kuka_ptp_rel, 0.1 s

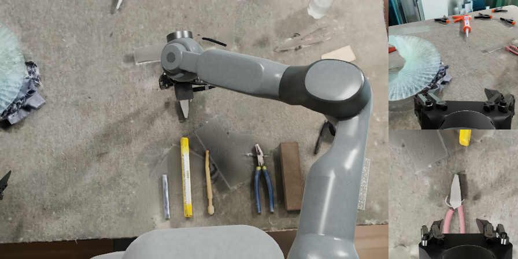R joints 23 71 -86 77 -24 26 -55, 528 -13 64, 14 3 -99, -12 99 2, 66. L joints 97 -67 -88 -116 -7 29 71, 298 442 215, 74 -32 -59, -40 -92 0, 89. Camera 112 -31 1311, 22 -1 -97, -6 -100 0

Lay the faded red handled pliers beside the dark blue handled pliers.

R: PTP_REL {A1 -0.65, A2 0.10, A3 0.94, A4 -0.74, A5 -0.56, A6 0.14, A7 -1.00}
R: GRIP(66.5)
